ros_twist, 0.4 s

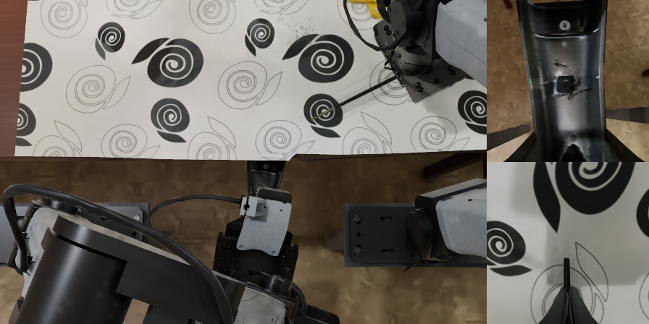R 214 -216 37, 11 -25 -96, -90 -44 1, 3. L 16 -17 -59, 61 -8 -79, -16 -99 -2, 38. Camera -14 -1 725, 15 1 -99, 0 -100 -1

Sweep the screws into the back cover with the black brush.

right_twist: {linear: {x: 0.000, y: 0.000, z: 0.000}, angular: {x: 0.00, y: 0.00, z: 0.00}}
right_gripper: {position: 0.000}
left_twist: {linear: {x: -0.092, y: 0.006, z: 0.083}, angular: {x: -0.02, y: 0.00, z: 0.01}}
left_gripper: {position: 0.000}
